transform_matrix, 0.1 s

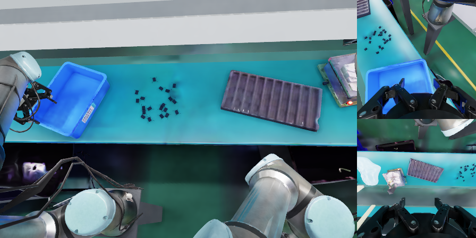R 371 -356 435, 48 0 -88, -2 100 0, 88. L 329 572 147, -5 -24 -97, -84 54 -8, 88. Camera 2 3 867, 38 10 -92, 4 -99 -9
right matrix: -0.877 -0.017 0.481 0.371 -0.016 1.000 0.004 -0.356 -0.481 -0.004 -0.877 0.435; gripper: 0.088
left matrix: -0.540 -0.840 -0.054 0.329 -0.810 0.536 -0.237 0.572 0.227 -0.084 -0.970 0.147; gripper: 0.088

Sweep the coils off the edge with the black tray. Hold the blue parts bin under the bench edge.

left matrix: -0.367 -0.928 -0.066 0.294 -0.866 0.366 -0.340 0.599 0.340 -0.068 -0.938 0.100
